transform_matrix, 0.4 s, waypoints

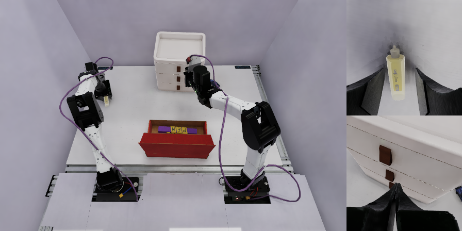R 515 -34 199, 92 33 -21, 34 -94 0, 0. L 509 456 17, 35 10 -93, 26 -97 0, 47. Camera -117 27 853, 51 1 -86, 0 -100 -2
right matrix: 0.202 0.338 0.919 0.515 0.072 -0.941 0.330 -0.034 0.977 -0.001 -0.214 0.199; gripper: 0.000
left matrix: 0.898 0.262 0.354 0.509 0.243 -0.965 0.098 0.456 0.367 -0.002 -0.930 0.017; gripper: 0.047

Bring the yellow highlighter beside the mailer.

right matrix: 0.219 0.347 0.912 0.515 0.076 -0.938 0.339 -0.035 0.973 -0.005 -0.231 0.194
left matrix: 0.890 0.263 0.371 0.511 0.242 -0.965 0.103 0.461 0.386 -0.002 -0.923 0.015; gripper: 0.000
